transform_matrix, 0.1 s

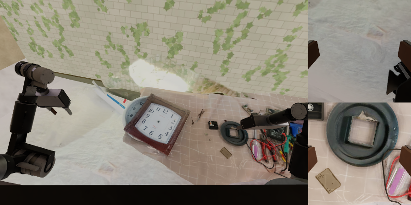R 469 -474 146, 29 -1 -96, 1 -100 2, 74. L 554 471 152, -1 2 -100, -3 -100 -2, 74. Base. Camera 135 -6 807, 60 -1 -80, 0 -100 1
right matrix: 0.957 0.012 0.289 0.469 0.017 -1.000 -0.015 -0.474 0.289 0.019 -0.957 0.146; gripper: 0.074
left matrix: 1.000 -0.029 -0.009 0.554 -0.029 -0.999 0.020 0.471 -0.009 -0.020 -1.000 0.152; gripper: 0.074
base: 0.000 0.000 0.000

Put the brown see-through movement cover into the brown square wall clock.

base: 0.004 0.008 0.019
